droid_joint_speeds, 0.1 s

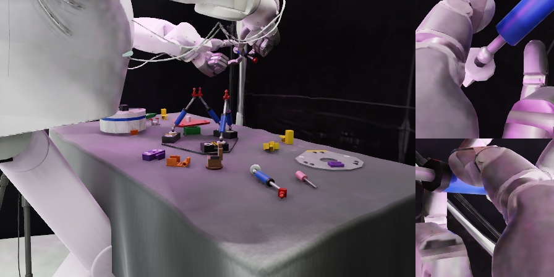R joints 89 -16 12 52 -60 20 -21, 629 42 272, -9 66 -74, -97 11 22, 12, tips -45 -87 191, -45 -108 193, -27 -78 95, -8 -80 90, 11 -87 79. L joints 83 -38 1 88 46 -45 19, 636 77 280, 75 -64 19, 36 15 -92, 33, tips -51 74 194, -51 118 194, -30 81 94, -8 84 90, 10 90 79. Camera -225 -891 267, 58 78 -22, 80 -60 0

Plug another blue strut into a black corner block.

[0.00, 0.00, 0.00, 0.00, 0.00, 0.00, 0.00, 1.00, 0.000, 0.000, 0.000, 0.000, 0.000, 0.000, 0.000, 0.000, 0.000, 0.000, 0.000, 0.000, 0.000, 0.000, 0.000, 0.24, 0.03, -0.30, -0.05, 0.29, 0.11, 0.13, 0.76, 0.017, 0.035, -0.011, 0.011, -0.027, -0.008, 0.000, 0.000, 0.000, 0.000, 0.000, 0.000, 0.000, 0.000, 0.000]
